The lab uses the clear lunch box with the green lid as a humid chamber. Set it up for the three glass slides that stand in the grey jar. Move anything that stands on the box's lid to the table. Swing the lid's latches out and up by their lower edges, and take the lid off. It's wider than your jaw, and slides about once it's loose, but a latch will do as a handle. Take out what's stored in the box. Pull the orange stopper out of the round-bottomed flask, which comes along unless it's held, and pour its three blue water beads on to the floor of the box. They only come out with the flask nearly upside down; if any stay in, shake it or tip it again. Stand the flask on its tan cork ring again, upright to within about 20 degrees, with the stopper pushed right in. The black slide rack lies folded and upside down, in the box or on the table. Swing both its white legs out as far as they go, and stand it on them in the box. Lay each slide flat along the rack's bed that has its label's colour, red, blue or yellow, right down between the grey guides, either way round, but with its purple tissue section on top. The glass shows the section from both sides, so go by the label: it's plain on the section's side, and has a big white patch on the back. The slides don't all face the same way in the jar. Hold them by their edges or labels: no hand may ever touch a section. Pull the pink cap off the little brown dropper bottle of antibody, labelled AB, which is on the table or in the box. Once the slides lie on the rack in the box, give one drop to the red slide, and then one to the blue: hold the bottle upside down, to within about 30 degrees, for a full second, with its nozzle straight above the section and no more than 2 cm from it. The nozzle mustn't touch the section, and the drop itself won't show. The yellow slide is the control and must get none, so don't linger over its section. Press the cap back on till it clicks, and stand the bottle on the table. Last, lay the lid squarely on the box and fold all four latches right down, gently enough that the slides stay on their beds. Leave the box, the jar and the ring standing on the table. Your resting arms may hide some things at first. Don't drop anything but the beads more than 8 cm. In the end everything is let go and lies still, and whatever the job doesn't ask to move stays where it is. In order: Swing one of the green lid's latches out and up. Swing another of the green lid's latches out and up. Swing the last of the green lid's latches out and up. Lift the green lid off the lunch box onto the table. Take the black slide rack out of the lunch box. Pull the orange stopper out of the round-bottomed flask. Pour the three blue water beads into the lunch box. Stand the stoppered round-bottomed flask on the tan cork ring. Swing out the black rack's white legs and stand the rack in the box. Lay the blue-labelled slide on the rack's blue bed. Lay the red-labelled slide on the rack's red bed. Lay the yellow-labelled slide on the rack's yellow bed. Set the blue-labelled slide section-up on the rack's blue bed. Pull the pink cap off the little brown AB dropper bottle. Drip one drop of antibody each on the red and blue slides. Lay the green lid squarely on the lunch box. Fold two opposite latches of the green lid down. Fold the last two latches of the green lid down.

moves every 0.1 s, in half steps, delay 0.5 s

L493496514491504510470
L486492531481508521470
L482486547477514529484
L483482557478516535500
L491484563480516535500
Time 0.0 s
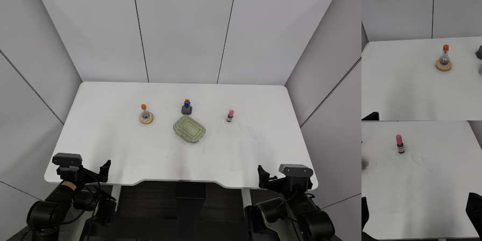C556 R580671320498554584600504499100 L428670327510551586599502487100

L499486564480516537500
L508488570484516537500
L512488573486518539500
L522490577490522539500
L536492576492528536500
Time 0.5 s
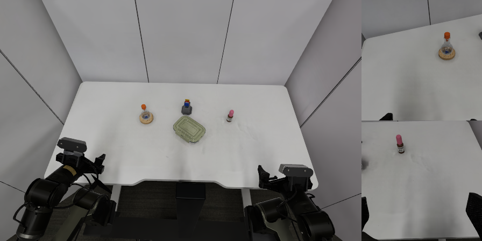C556 R580671320498554584600504499100 L426669334508564577596516477071

L548496576494526534500
L552496575498526536500
L560500573500526534500
L564502569502526534500
L547500550503518522500
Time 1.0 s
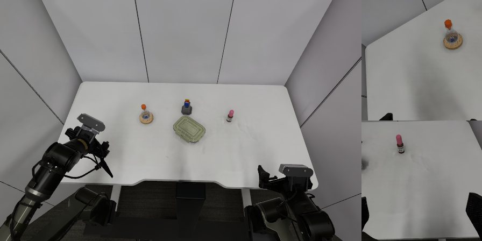C556 R580671320498554584600504499100 L428668347498574567584538461071

R487484513494490494460 L550502545503518522500
R473470523487482489460 L560506545503520524500
R473466525487480489460 L554502539505518520500
R466460534487476489460 L560508537505518520500
R460456544487472487460 L568512537505522522500
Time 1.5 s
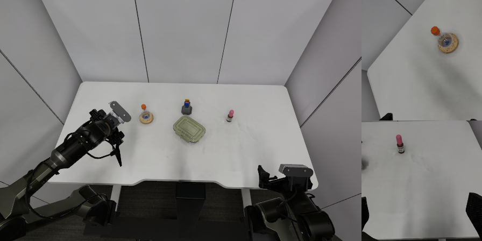C556 R580671320498554584600504499100 L438670361491576565563555444071

R462460542489476487463 L562510533505520518500
R456462548489474487479 L568512531505520520500
R453464556489472487500 L574516530507522520500
R455468554490474491500 L569514526507520518500
R451474559490474491500 L571518522507520520500
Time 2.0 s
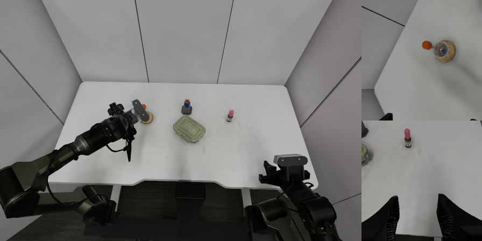C556 R576668324494562578599498510029 L449673368488574566544564437071

R447478563490472491500 L577518518507522520500
R449480563490474491500 L573520516507522518500
R447486565491472490500 L571522512507522518500
R441492567490472493500 L575524508509522516500
R438496571490472493500 L578524506509522516500
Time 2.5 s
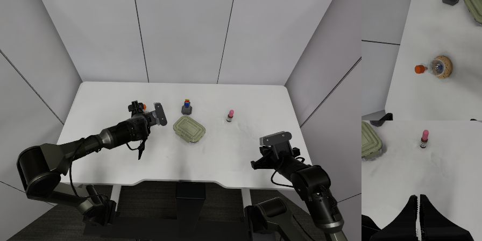C556 R567662333487572569595490528000 L462677374488571569524570433071

R436502571490472493500 L580526504509522516500
R435510569492472494500 L578528500509524516500
R435514569492472494500 L578528498509524516500
R453508550496480496500 L558518499507516510500
R452512548496482496500 L558520495507516510500
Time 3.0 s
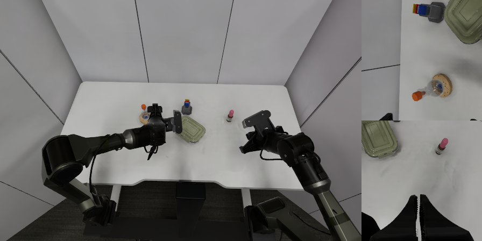C556 R557661345481580557588488546000 L476683376489567573502574433071

R449518553494480496500 L562524491509518512500
R439524561494476496500 L571532486509522514500
R454518546496482498500 L554522491507516510500
R454524542496482500500 L555524487506518508500
R448530547496482498500 L561528483509520510500
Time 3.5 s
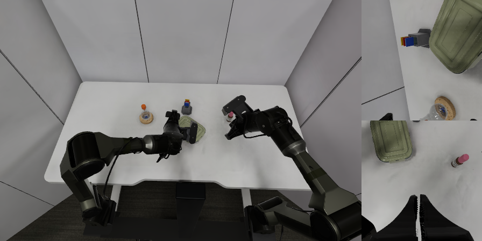C556 R546665357477586545578488562000 L490690375494564577483575437071

R441538553494478498500 L573534478509524512500
R454528540496484500500 L555526483506518508500
R456530536496484500500 L551526481506516508500
R452538541496482500500 L555528477508518508500
R444546545494480498500 L563536471509522510500
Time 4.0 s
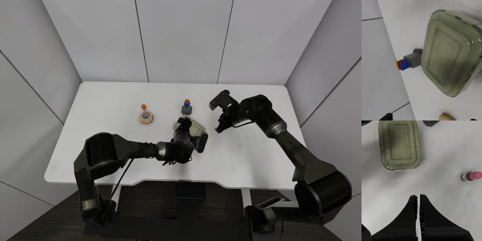C556 R537672366475590536569490572000 L501696373499561580468575442071

R458534534496486500500 L547524480506516508500
R458538532498486500500 L545526484506514506500
R454544532498484500500 L545530488508516506500
R446556537496480500500 L551538485508518508500
R457542528496486500500 L540528490506514506500
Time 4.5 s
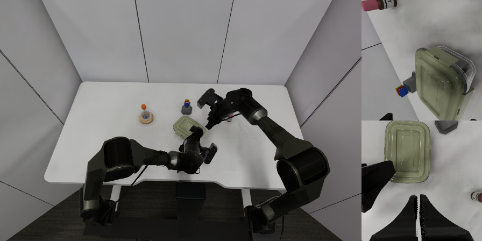C556 R528681374473592527559494580000 L512704368506558581454574451071

R461542524496486500500 L528520505504508502500
R461540524498486502500 L521514517
R461544522498486502500 L517514521504504498500
R465540520498488502500 L511514523
R473528517498492502500 L509508520
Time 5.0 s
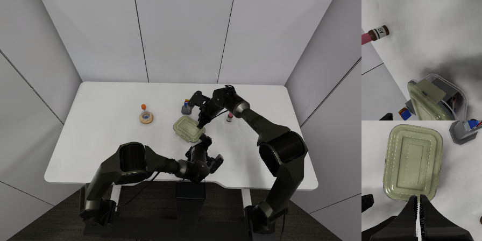C556 R520692380472594519550497587000 L521712365512556582444572459071

R477520515500492502500 L507502514
R479516513500494502500 L504498508
R480514509500494502500 L504496506
R482514509 L504496506
R484512509500496502500 L502496506
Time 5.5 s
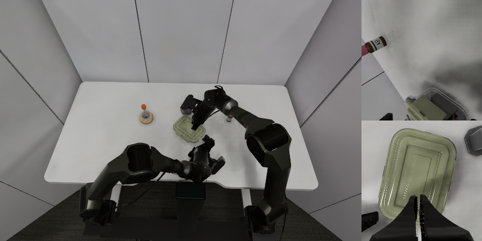C556 R514702383472595513543501590000 L524716367514555582441571462071

R482510509 L502496504
R482510509502496502500
R484506509
R488502509
R490498509
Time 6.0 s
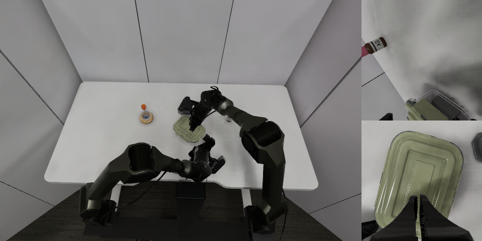C556 R512706384472595510540502592000 L525717368515555582442572463071

R492496506
R492496506
R492496506
R492496504
R496498504
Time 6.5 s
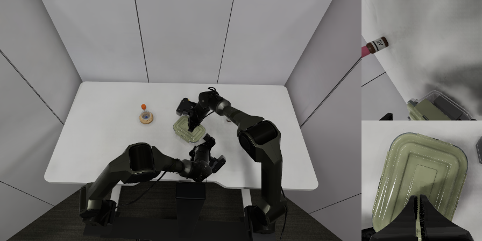C556 R511709384472596509538502592000 L525717368515554583442573463071

hold
hold
hold
hold
R500514500 L501504512
R500528500498500502500 L503506526
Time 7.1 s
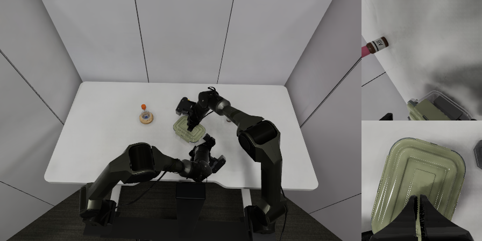C556 R510708385471595510538502593000 L525717368515554583442573463071

R502534500 L504510532
R504538496 L506512530
R506536496 L507514524
R506532496 L511514517
R508524496 L510510507498506500500
R510520493 L508508502498506502500
R510520491 L506504498
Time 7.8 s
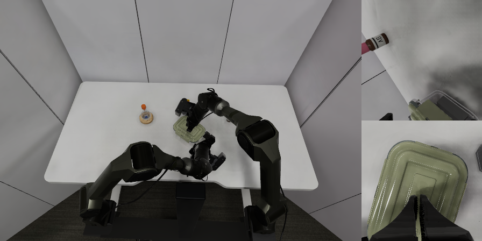C556 R508711386470595510537502593000 L525717372514554583443573462071

R512522491496500496500 L502504500
R512520491496500496500 L500504502
R510520491496500496500 L500504500
R511520489494500496500 L500504500
R511520489494500496500 L500504498
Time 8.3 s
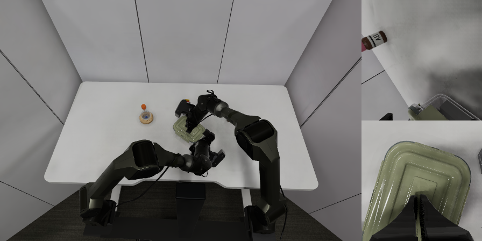C556 R508713386468594511537501593000 L525719376514553583443573463071

R510518491496500496500 L500504498
R509518490496500496500 L500500498
R509518490494500496500 L500494498
R509518490494500496500 L500488498
R511518489494500496500 L498482498
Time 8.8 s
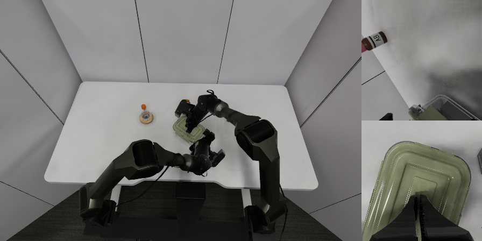C556 R508713386468594512537501593000 L526719376514554583443573463071

R509518490494500496500 L498484498
R509518490494500496500 L498490498
R509518490494500494500 L498490500
R510518491494500496500 L496490500
R510518491494500496500 L498490500
R509518490494500496500 L496490500
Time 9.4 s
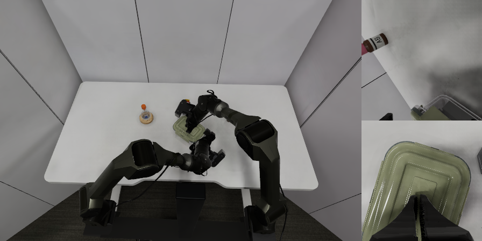C556 R508713386468594512537501593000 L526718376515554583441572464071

R509518490494500496500 L498492500
R510518491494500496500 L498492500
R510518491494500496500 L498494502
R510518491494500496500 L498494502
R509518490494500496500 L498496502
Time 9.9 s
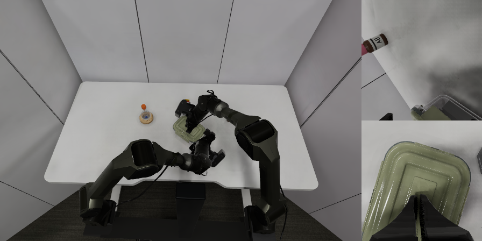C556 R508713386468594512537501593000 L526718376515554582441572463071

R509518490494500494500 L500496502
R510516491496500496500 L500496502
R510516491496500496500 L500496502
R510516491496500496500 L500496502
R510516491494500496500
R509516490494500496500
R509516490496500496500
R510516491496500496500
R510516491496500496500
R509516490494500496500
R509516490494500496500
R509516490494500494500 L502498500
R510516491496500496500 L506498498
R510516491496500496500 L508498498
R508516492496500496500 L510498495
R509516490494500496500 L516498493
R509516490494500496500 L520496491
R508516492494500496500 L523498489
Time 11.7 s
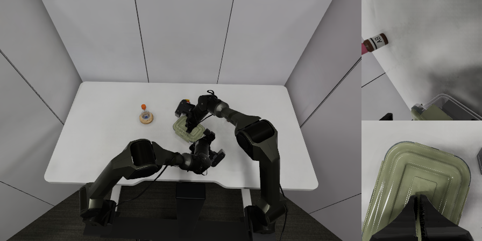C556 R508713387468594512537501593000 L526718376515555582442572463071

R508516492496500496500 L525500487
R505514490496500496500 L521500487
R505516490496500496500 L517504489
R505516490494500496500 L513502489
R505516488494498496500 L513498487
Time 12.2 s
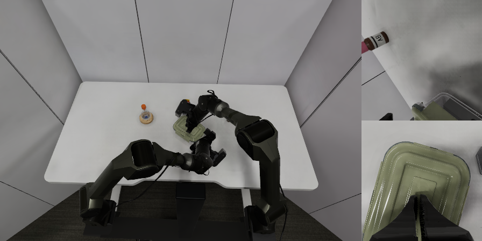C556 R508713387468594513538501593000 L526717376513555583442572462071

R505514488496498496500 L513494485496504498500
R505514488494498496500 L513492483494504498500
R505516488494500496500 L511492483494504498500
R505516488494500496500 L511488483496504496500
R505514488494500496500 L513490485498504496500
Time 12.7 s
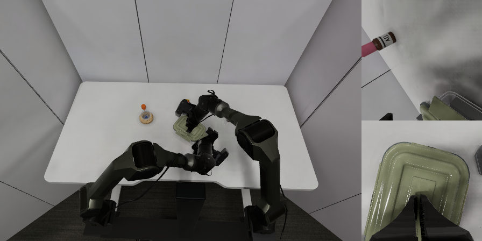C556 R508713387468594513538500593000 L528714376513553584442573464071

R505516488494498496500 L513494487498504496500
R505516488494498496500 L513496489498506496500
R505514488494498496500 L513498489498506496500
R503514488494498496500 L513500489498506498500
R503516488494498496500 L514502491498506498500
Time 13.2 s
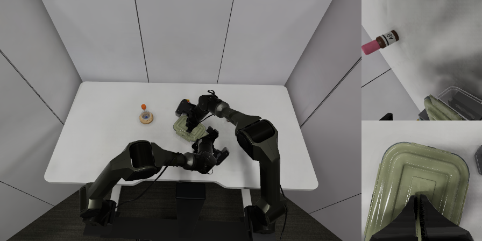C556 R508713387468594513538500593000 L528711375512554583441572462071

R505516488494498496500 L514502491
R503514488494498496500 L512502491
R503514488494498496500 L510504493
R503514488494498496500 L506506496
R503516488494498496500 L504510498
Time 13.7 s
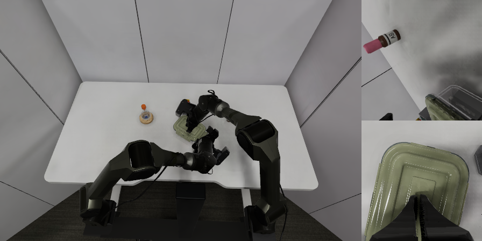C556 R508713387468594513538500593000 L528710375513554583442572462071

R503516488494498496500 L502510498
R503514488494498496500 L502510498
R503514488494498496500 L502508500
R503516488494498496500 L500508500
R503516488494498496500 L500506500
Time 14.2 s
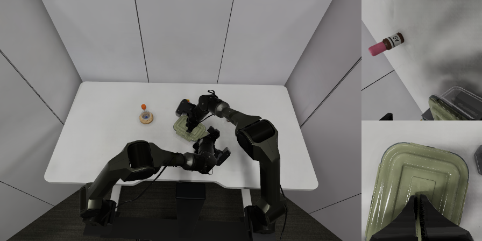C556 R508713387468594513538500593000 L529709374515554583442573463071

R503514488494498496500 L500506500
R503514488494498496500 L498506500
R503514488494498496500 L498504500
R503516488494498496500
R503516488494498496500
R503514488494498496500
R503488488494498496500
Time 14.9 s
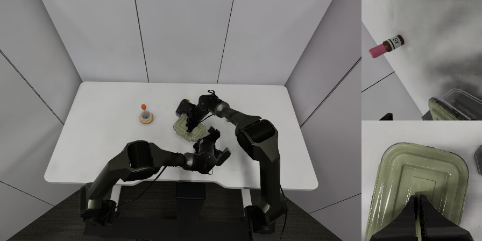C556 R508713387468594513538500592000 L530710374516554583442573463071

R503460488494498496500
R502434494500500498500
R496410508508500504500
R489410519514500507500
R484396531523502513500 L497490488
R484388533527502515500 L497478474500498498500
R482378535529502517500 L496470464498498496500
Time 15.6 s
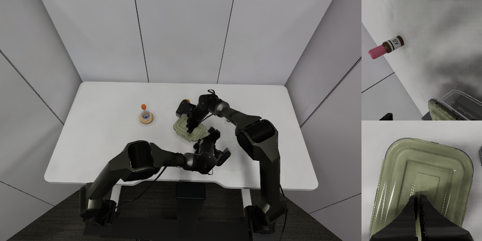C556 R509713385470595509537503593000 L530710374516554582442573463071

R482354539533502518500 L492444494493502484500
R484336541539502520500 L486424531489506473500
R490322535541504522500 L477414563484510463500
R493318528541504524500 L468416582482512459500
R497332520537504522500 L460444578482514465500
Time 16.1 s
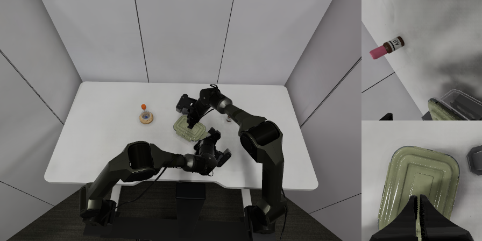C556 R509702387468594513537499593000 L530709372516554583442573463071

R499346514535502520500 L456468570484516471500
R501358510531502518500 L453484562485516475500
R498390506525502515500 L472490535489514483500
R500390502523502515500 L466494532487512483500
R502386498525502515500 L456498532487514481500
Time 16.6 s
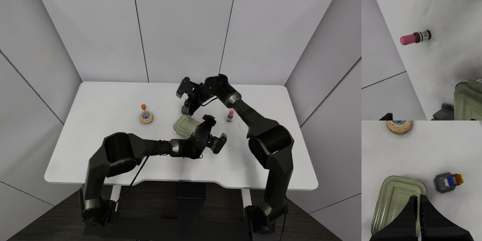C556 R506678393458585532538485591000 L527695380530556577458580458071

R504372496529502517500 L440502541483514477500
R504392496523502515500 L457498528487510483500
R504408496521502513500 L455492520489510481500
R502418496519502511500 L447490515487512477500
R502420494519500511500 L441490513484512471500
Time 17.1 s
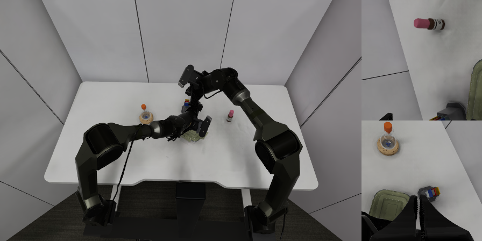C556 R507662395453578542540476588000 L518693392543558569466581452071

R500440496514500509500 L431500512482510469500
R498460498508500508500 L428510504480512471500
R496472500506500506500 L440512497483512473500
R494500502500500502500 L447526489479510475500
R492528504494500500500 L453544482477510477500
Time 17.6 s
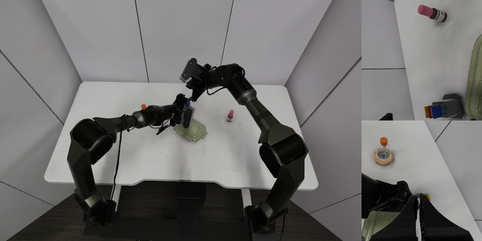C556 R507653394451573548541471586000 L506694399554558560475580446071

R490540505492500498500 L459556480475508479500
R490546503490500497500 L469564478473508481500
R490546501490500497500 L475564479475506481500
R490550499490500497500 L479566477475504481500
R490524499 L487544481483504485500
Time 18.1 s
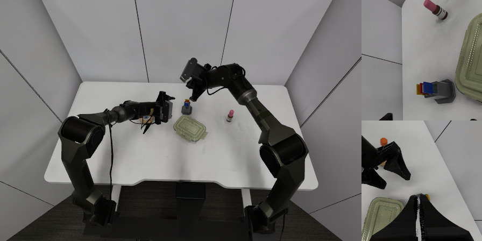C556 R507654394451574547541472587000 L492697401566555551486576436071

R492526498496498498500 L508528492489502489500
R492530496494498498500 L524518505495502490500
R492546494492500496500 L535520510498502492500
R490524497 L528510509500502492500
R490526497496500498500 L518500505500500494500
